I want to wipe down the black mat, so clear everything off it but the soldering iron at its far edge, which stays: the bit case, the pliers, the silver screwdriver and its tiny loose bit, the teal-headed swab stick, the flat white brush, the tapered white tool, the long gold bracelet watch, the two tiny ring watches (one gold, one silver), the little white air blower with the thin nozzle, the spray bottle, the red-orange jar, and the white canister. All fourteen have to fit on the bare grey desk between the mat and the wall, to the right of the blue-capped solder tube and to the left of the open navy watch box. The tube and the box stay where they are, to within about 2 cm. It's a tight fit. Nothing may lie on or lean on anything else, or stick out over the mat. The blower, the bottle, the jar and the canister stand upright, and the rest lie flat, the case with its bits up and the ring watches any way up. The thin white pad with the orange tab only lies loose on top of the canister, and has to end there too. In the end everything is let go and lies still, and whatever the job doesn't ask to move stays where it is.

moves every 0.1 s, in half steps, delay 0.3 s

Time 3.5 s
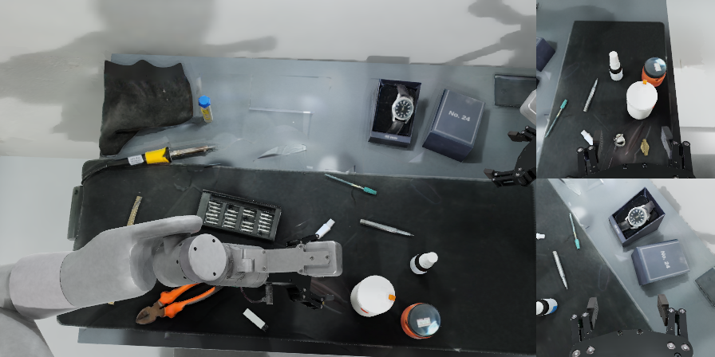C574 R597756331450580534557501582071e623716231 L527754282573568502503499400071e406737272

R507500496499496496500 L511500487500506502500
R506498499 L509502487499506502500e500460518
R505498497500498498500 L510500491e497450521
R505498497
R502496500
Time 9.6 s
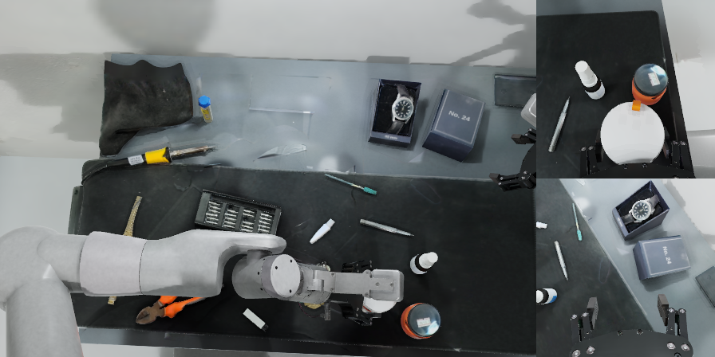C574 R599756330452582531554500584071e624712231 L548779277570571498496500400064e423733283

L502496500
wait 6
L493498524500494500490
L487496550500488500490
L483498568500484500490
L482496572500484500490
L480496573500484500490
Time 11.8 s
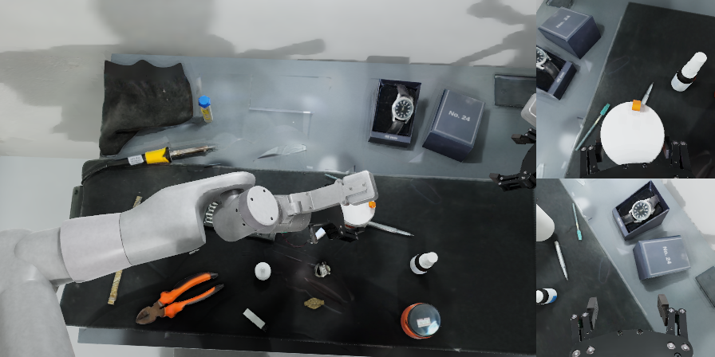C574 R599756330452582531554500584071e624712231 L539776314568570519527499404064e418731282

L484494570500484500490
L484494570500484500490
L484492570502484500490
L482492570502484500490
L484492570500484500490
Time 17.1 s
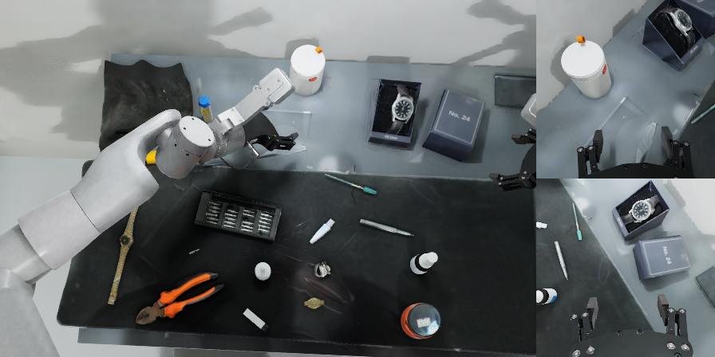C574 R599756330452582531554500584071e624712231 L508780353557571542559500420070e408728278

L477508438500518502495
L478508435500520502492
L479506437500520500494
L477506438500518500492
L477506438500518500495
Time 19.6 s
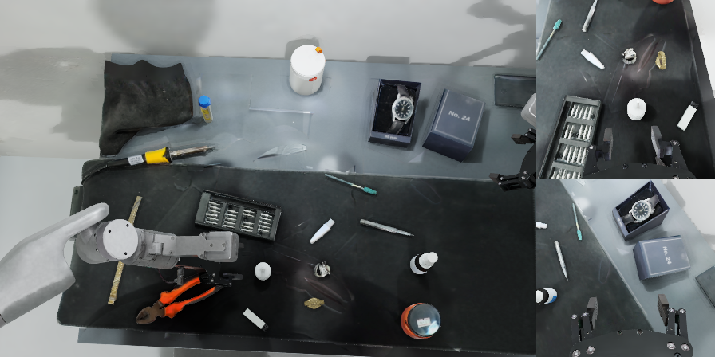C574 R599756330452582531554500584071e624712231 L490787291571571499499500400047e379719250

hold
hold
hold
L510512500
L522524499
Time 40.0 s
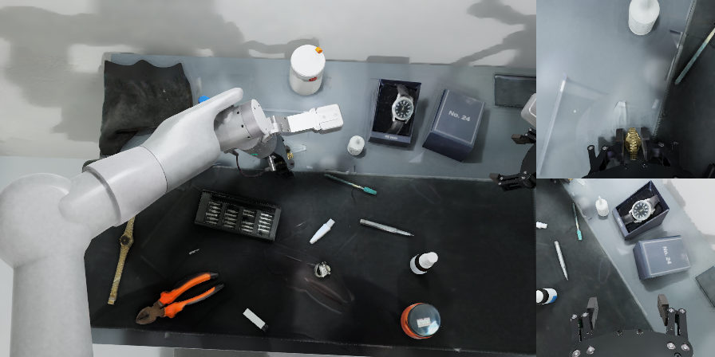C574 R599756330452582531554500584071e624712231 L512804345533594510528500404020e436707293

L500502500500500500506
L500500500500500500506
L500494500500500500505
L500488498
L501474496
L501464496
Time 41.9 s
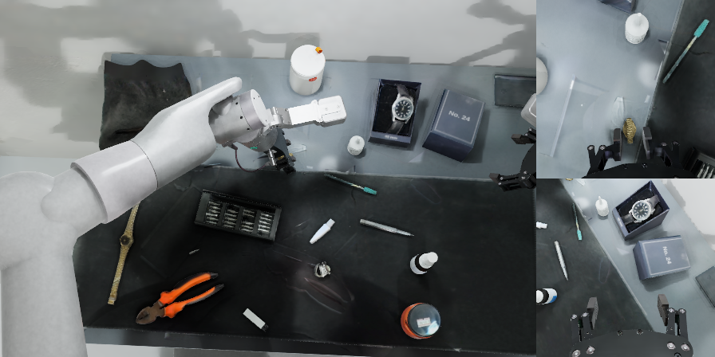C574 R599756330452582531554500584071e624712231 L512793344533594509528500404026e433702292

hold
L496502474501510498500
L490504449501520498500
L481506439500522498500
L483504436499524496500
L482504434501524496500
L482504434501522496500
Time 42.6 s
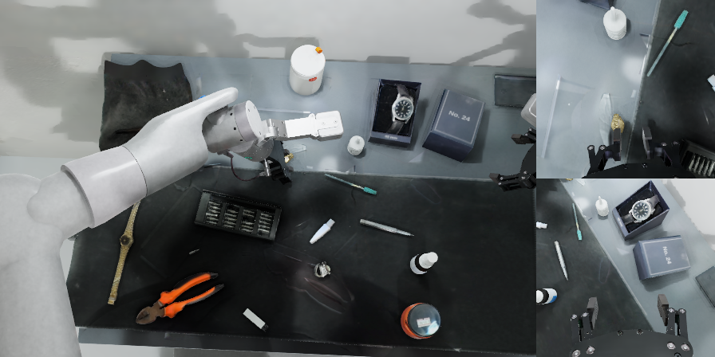C574 R599756330452582531554500584071e624712231 L511793337535593507519500402026e428701291

L482506434499522496500e459504485
L482506434499524496500e462506486
L488506431497524495500
L485506430497524497500
L482504432499524496500
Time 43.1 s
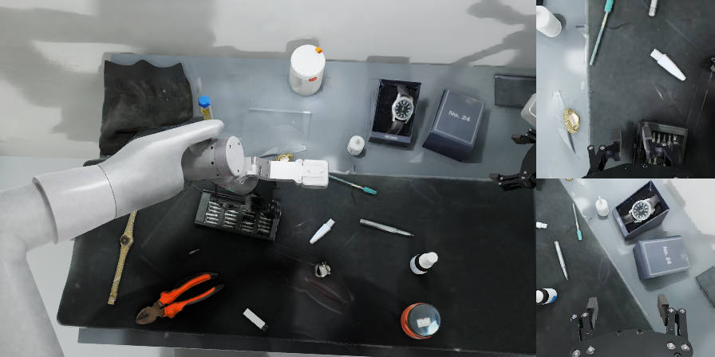C574 R599756330452582531554500584071e624712231 L507794321539592500497501400026e418699288

L482504432499524496500
L482506434497522497500
L484504434497522497500e474508486
L484504434497524497500e474510486
L487506429497524495500
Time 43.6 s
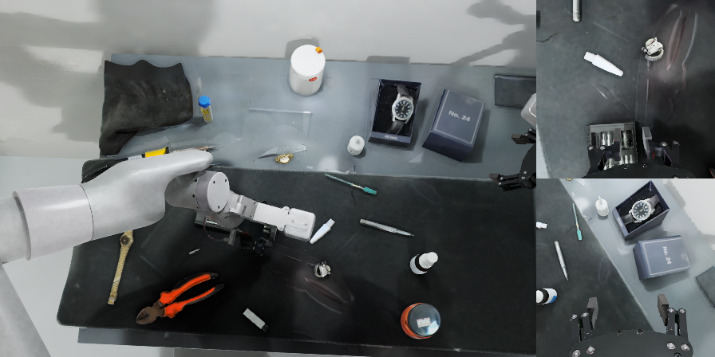C574 R599756330452582531554500584071e624712231 L503795303542590490475500403026e410698285

L483506430497522495500
L481506430495522497500
L488504460498514499500
L492502465500512498500
L490504459500514498500
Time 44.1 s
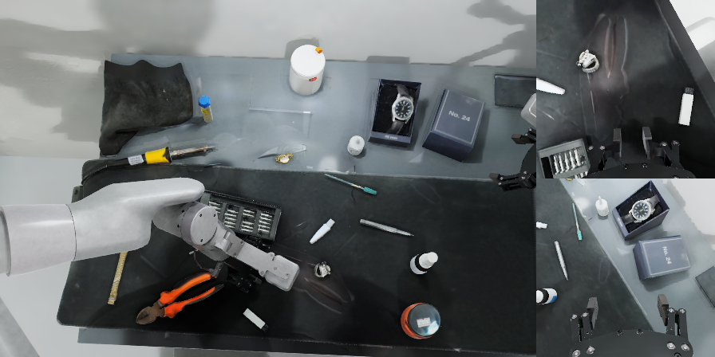C574 R599756330452582531554500584071e624712231 L499796286542588479455500411026e405699282

L490504457498514499500
L492502475498508499500
L493500481498506499500
L495502479498508499500
L495502479498508499500
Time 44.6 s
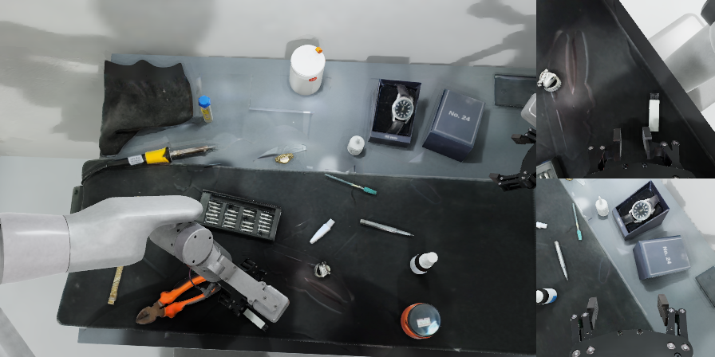C574 R599756330452582531554500584071e624712231 L497796277540588474444501417026e403699281

L495502481498506500500
L494502483500506500500
L494502483500506500500e493510496
L496502482498506499500e493510496
L498502484
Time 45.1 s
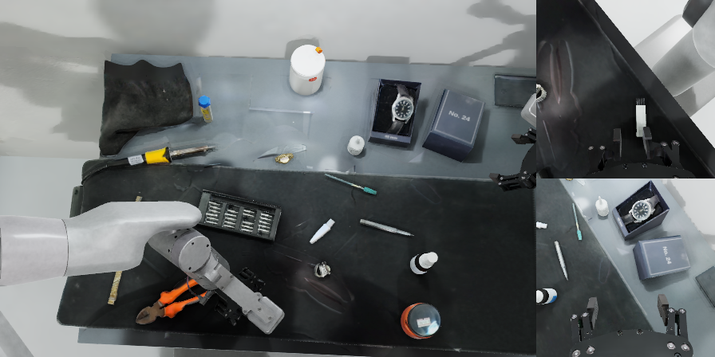C574 R599756330452582531554500584071e624712231 L495797272540587470439500420026e402699280

L498502490
L499502494
L499502496
L499502496
L499502496
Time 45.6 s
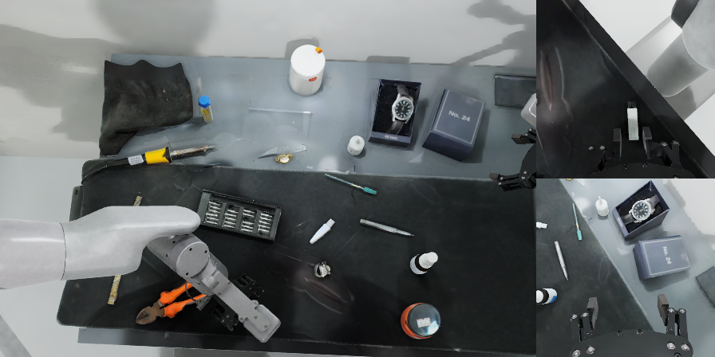C574 R599756330452582531554500584071e624712231 L495797270539587469437501422026e401700280

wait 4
L505512495
L510524491
L512526489
L510522491
L507516494
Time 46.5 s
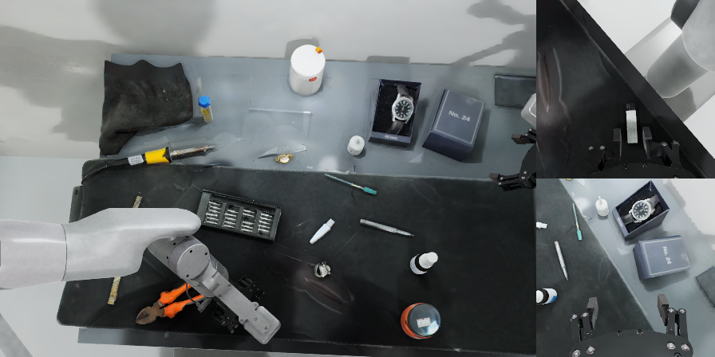C574 R599756330452582531554500584071e624712231 L495798269539586468437500422026e402701280

L505514497
L504510501500500502488
L500506502500500502488
L500504502500500500484
L500502502500500500490
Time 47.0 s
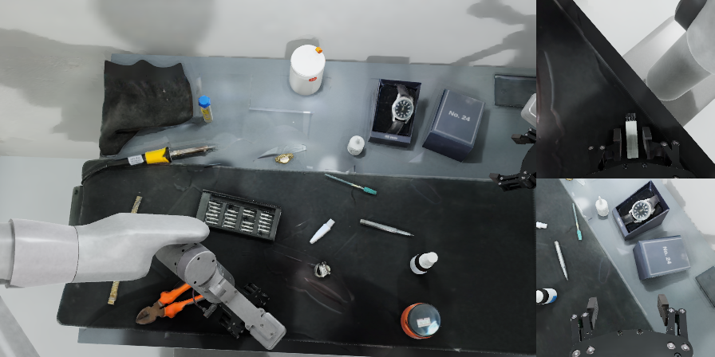C574 R599756330452582531554500584071e624712231 L497802267539586468437500423024e404704282

L500502502502500500495
L500502502502500500495
L499502502500500502495
L498496500
L498490500
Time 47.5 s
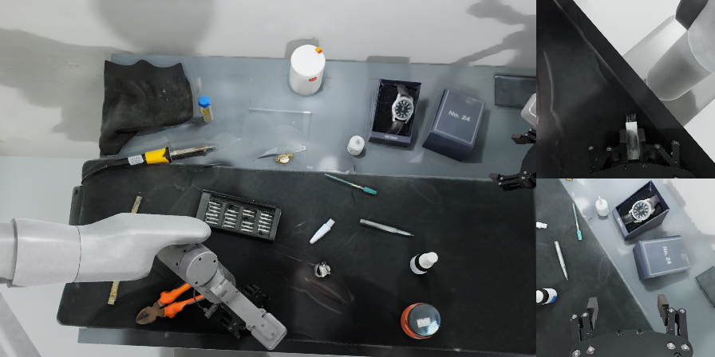C574 R599756330452582531554500584071e624712231 L497803267539586468437500423012e405704282

L500476500
L502464501
L503456503
L502450501
L502468501
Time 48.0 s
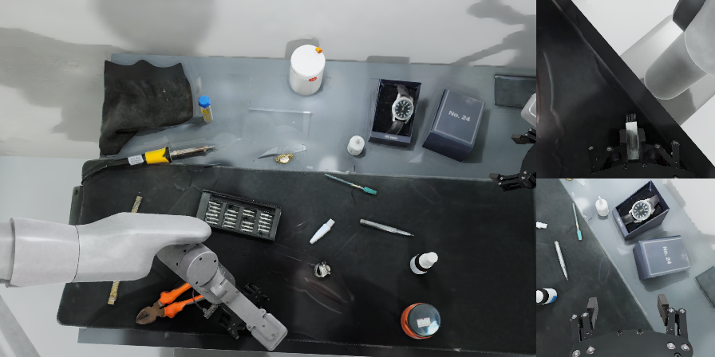C574 R599756330452582531554500584071e624712231 L497800267538587468437499423012e404703282

L503488503e492502494
L500496502e493506496
hold
hold
hold
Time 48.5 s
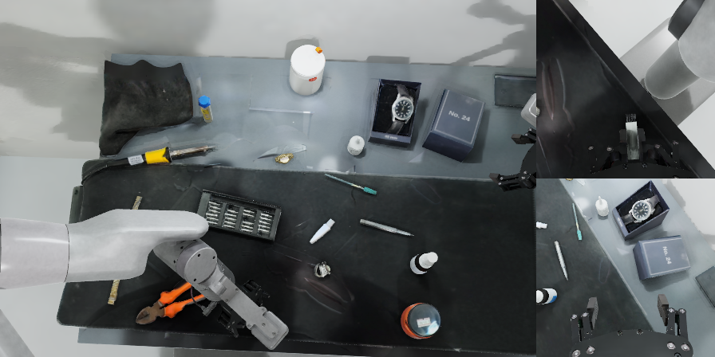C574 R599756330452582531554500584071e624712231 L497794267538587468437500423012e402699280

L502496524500486498490
L501496549500474498490
L499498566500466500490
L500496568500464500490
L500496570500464500490
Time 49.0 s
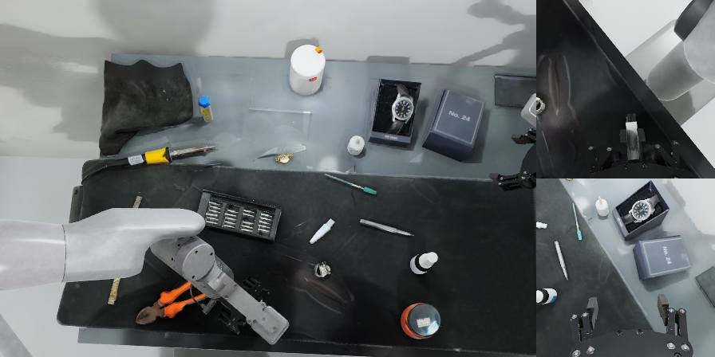C574 R599756330452582531554500584071e624712231 L497793270541586471442500419012e401700279

L500498570500464500490
L500498570502464500490
L500496568500464500490e489524490
L499496566500464500490e492528492
L502496567500464498490
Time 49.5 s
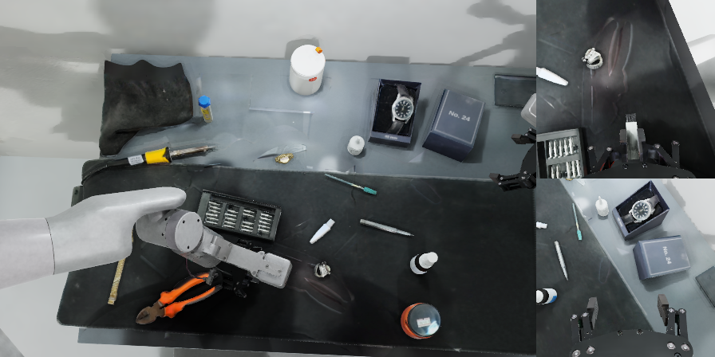C574 R599756330452582531554500584071e624712231 L498792288548587485471500404012e398702277

L502498567500464498490
L500498568500464500490
L499498566500466500490
L503496565500466500490
L503496565500466500490
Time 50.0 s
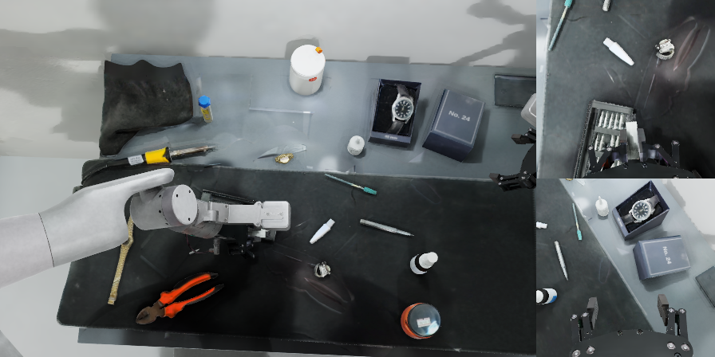C574 R599756330452582531554500584071e624712231 L497791306550586502505500400012e396707276

L503496565500466500490
L503498565500466500490e516536506
L503498565500466498490e520538507
L505498563500464498490
L503498565500464500490
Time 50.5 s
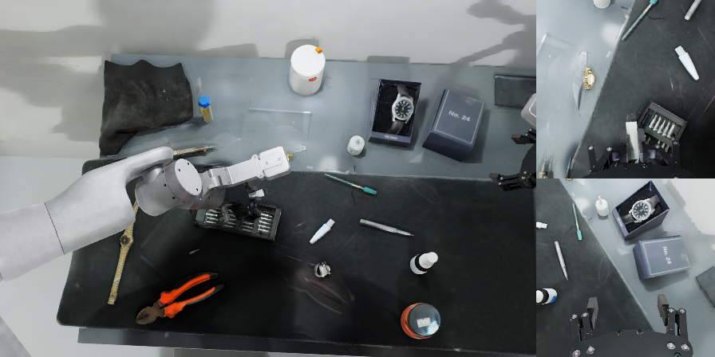C574 R599756330452582531554500584071e624712231 L497790324546587519537501407012e399712277

L507500562500466498490
L505502565500466498490
L505508563498466500490
L505510563500466500490
L505522556500466498490
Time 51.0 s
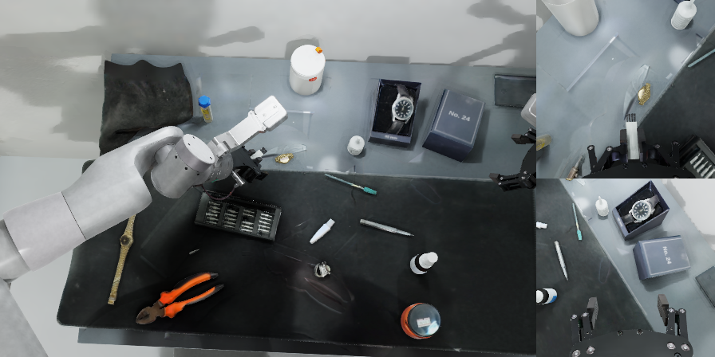C574 R599756330452582531554500584071e624712231 L497790342538586533566500425012e406720280

L504534552500466498490
L505542530500476500490
L506544509498486500490
L504538499498494499490
L503530497
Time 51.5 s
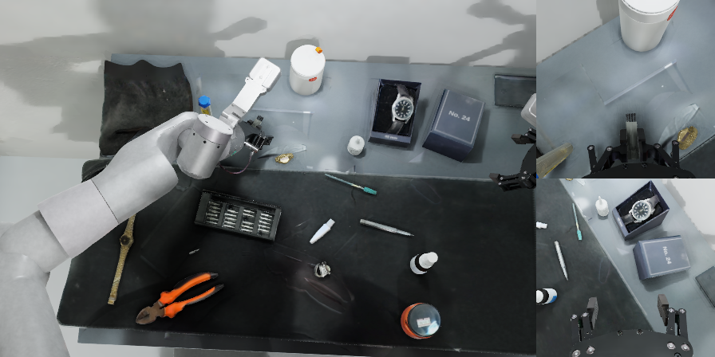C574 R599756330452582531554500584071e624712231 L497795358526586544586500448012e416726283

L501522498
L503518497
L503510497500500500514
L503504497
hold
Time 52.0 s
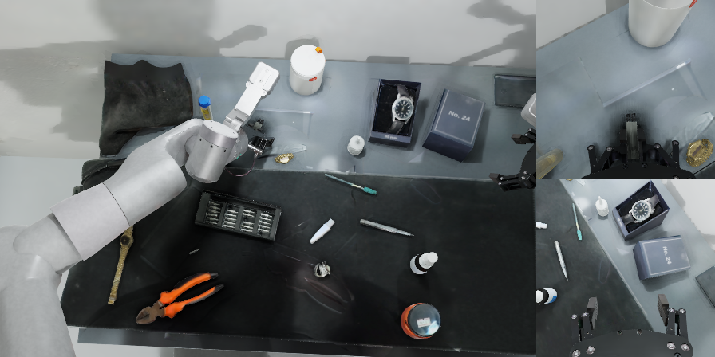C574 R599756330452582531554500584071e624712231 L497803358524586544588500452012e419730283

L504502499500500500491
L504502499500500500489
L502500500500500500493
L500500500
hold
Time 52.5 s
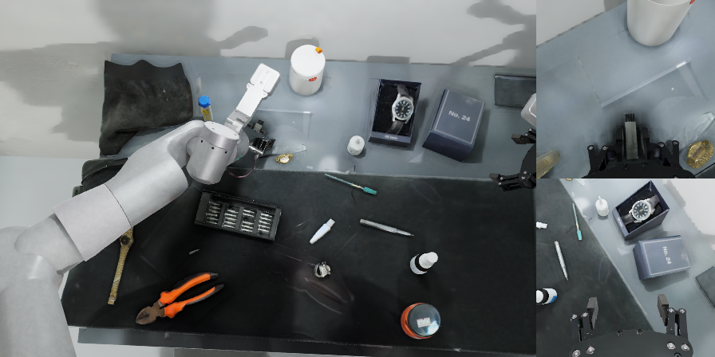C574 R599756330452582531554500584071e624712231 L497803358524586544588500452018e419730283

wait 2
L500500500500500500506
L500498500500500500506
L500492500
L500486500
L500474500
L497462503
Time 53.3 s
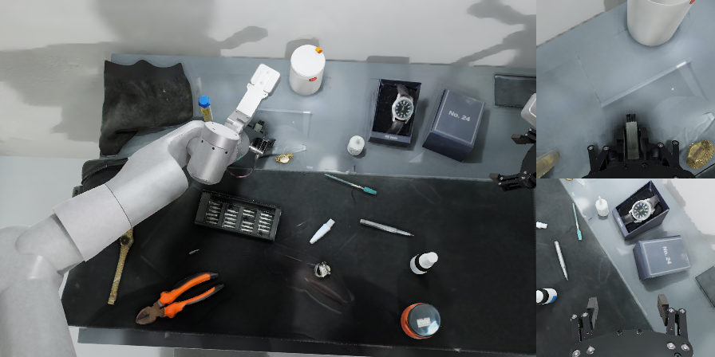C574 R599756330452582531554500584071e624712231 L497803358524586544588500453019e419730283

L497452505
L497446505
L497464505
L497484505
L496496501
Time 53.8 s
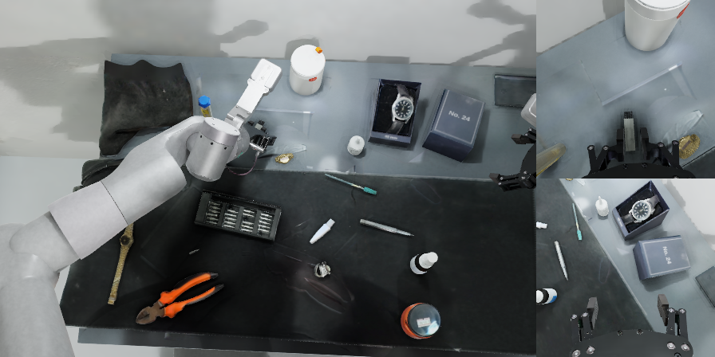C574 R599756330452582531554500584071e624712231 L497796357524587544588500453019e418728283

L496498501
L497498503
L497498503
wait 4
L489500478498506500500
L477502456497514503500
L471506445497516503500
L472506441497518503500
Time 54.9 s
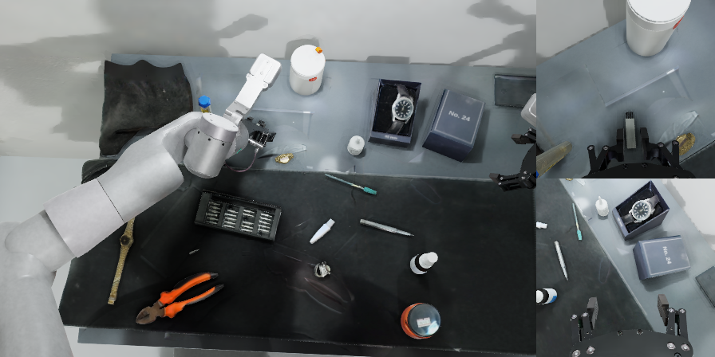C574 R599756330452582531554500584071e624712231 L497793357525587544588500452019e416726283

L469508440495518503500
L469508440495516503500
L470506441497516503500
L470508441497518503500
L469508440497518505500
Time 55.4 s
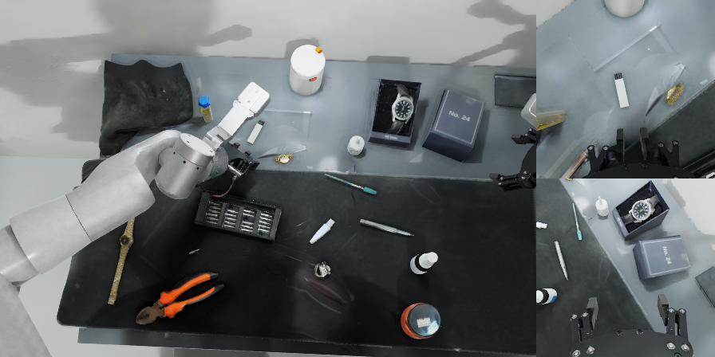C574 R599756330452582531554500584071e624712231 L490793343529589537579500439019e405724278

L469506440497518505500
L472506441497518503500e466470477
L470506443497516503500e466468477
L468504444497516505500
L470504441497516505500
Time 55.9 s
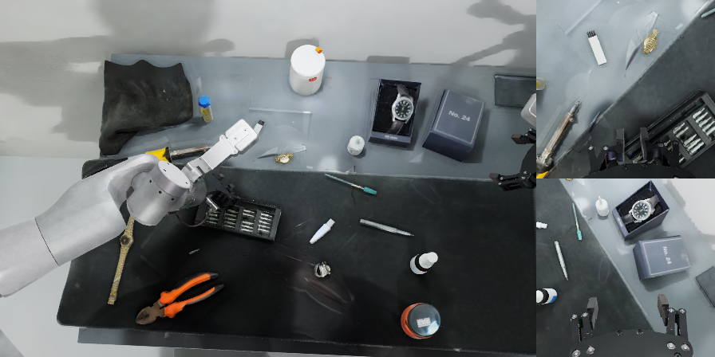C574 R599756330452582531554500584071e624712231 L482795328532590529568500427019e394721270

L470504441497518505496
L470504441497518505500
L482502467499508502500
L485502471499508502500
L483502463499512502500e486476485
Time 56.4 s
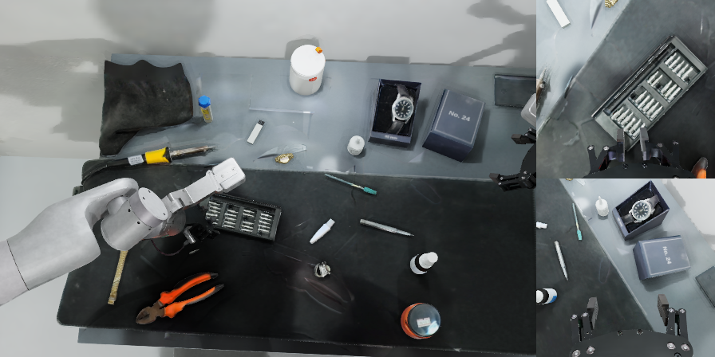C574 R599756330452582531554500584071e624712231 L474796313532592521556500417017e386715263

L481504463499510502500e486476485
L490500482
L494502483498504500500
L493502481498506500500
L491502481500506502500
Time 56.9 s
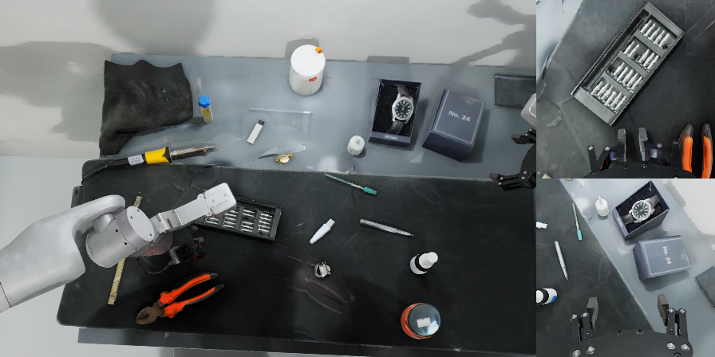C574 R599756330452582531554500584071e624712231 L470797305532593518548500413016e382711259

L492500485
L494500485500504500500
L494502485498504500500e497484497
L495502487498504500500e498484499
L496500491
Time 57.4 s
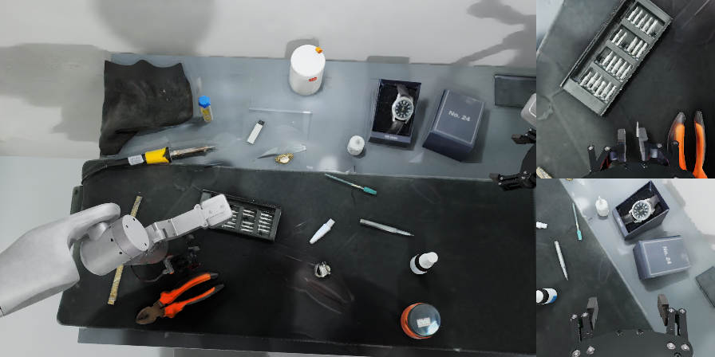C574 R599756330452582531554500584071e624712231 L468797301531594516545500411016e381709256

L499500494
hold
hold
hold
L504512501
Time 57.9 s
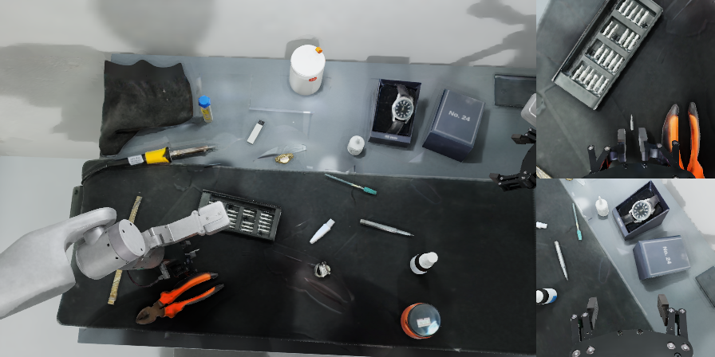C574 R599756330452582531554500584071e624712231 L467797298531594514543499410016e380708256

L507526504
L509530502
L508526500
L508520498
L506516499
L504512499500500500492
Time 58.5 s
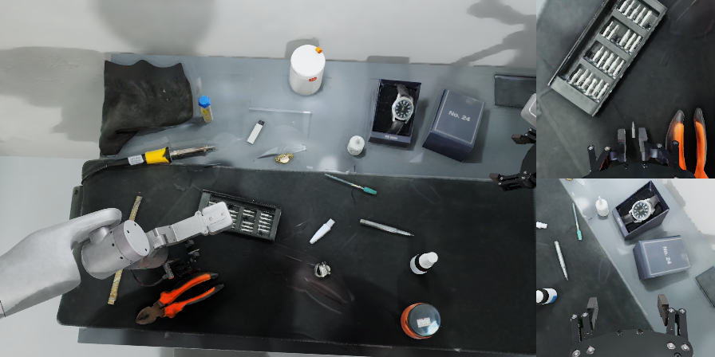C574 R599756330452582531554500584071e624712231 L468801299532594515543500410016e381709257

L502510500500500502492
L501506498500502500488
L501504498498502500493
hold
hold
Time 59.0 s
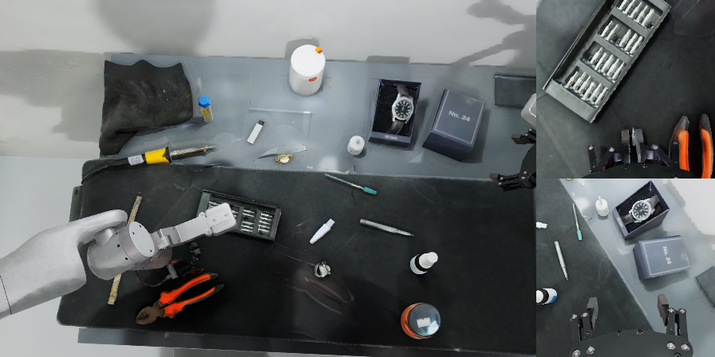C574 R599756330452582531554500584071e624712231 L469804299531594515543500410005e382710259

hold
L498496500
L498490499
L500478500
L502466500
L502456501
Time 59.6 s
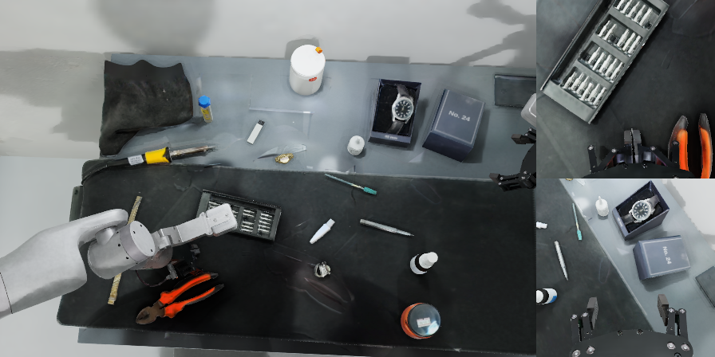C574 R599756330452582531554500584071e624712231 L469804299531594514542500409002e382710259

L502450501
L503468503
L503488503e500486500
Le500488502
L502496501
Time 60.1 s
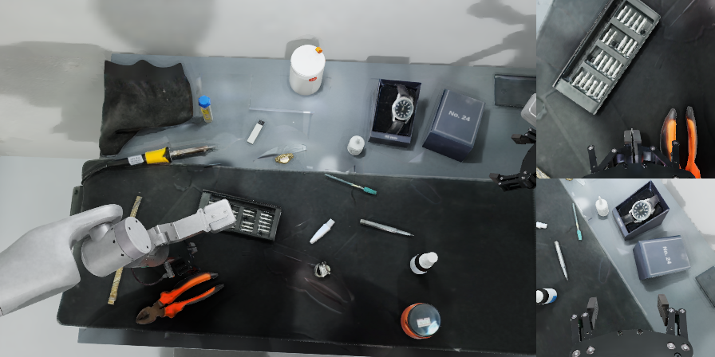C574 R599756330452582531554500584071e624712231 L468795299531594514542500409002e381707257

L504498499
L504498499
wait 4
L511498522502490500499
L520496542502482500499
L525496554500480500499
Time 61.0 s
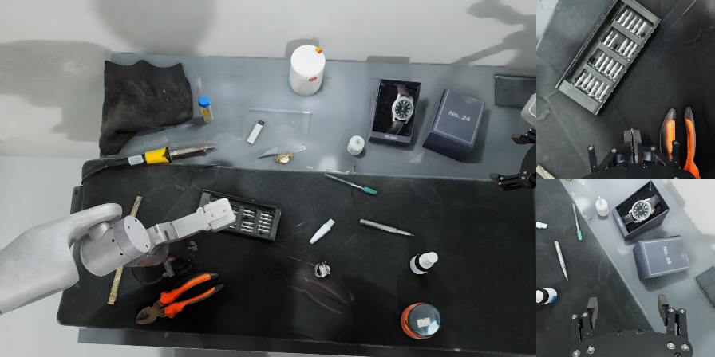C574 R599756330452582531554500584071e624712231 L469794299531594514542500409002e382706258

L526496558500478500499
L528496559500478500499
L528496557500478500499
L528496557500478500499e539494544
L528496557500478500499e541492544
